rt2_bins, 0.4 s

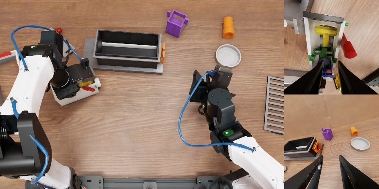R 341 -161 144, 92 9 -38, -1 -97 -25, 40. L 307 266 86, -1 -3 -100, -88 -48 3, 35. Camera 28 35 895, 31 -1 -95, 0 -100 1

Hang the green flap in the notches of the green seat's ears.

0 128 128 128 128 128 128 147 121 125 126 130 126 129 161
